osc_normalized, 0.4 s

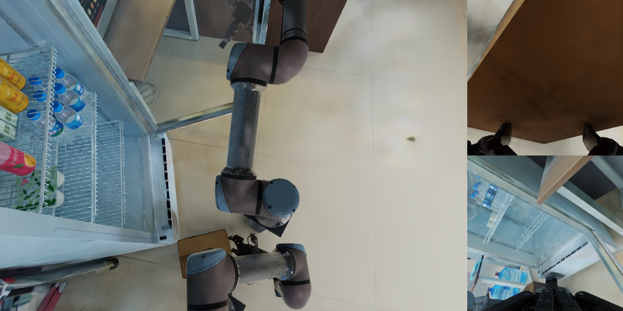R 508 -681 795, 15 88 -45, 32 -48 -82, 0. L 81 -22 72, 82 11 -57, 53 -54 66, 88. Camera 50 -8 1630, 18 -30 -94, -86 -51 0

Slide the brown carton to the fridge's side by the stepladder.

[0.000, 0.000, 0.000, 0.000, 0.000, 0.000, 0.99, 0.059, 0.134, -0.006, 0.080, -0.029, 0.059, -1.00]
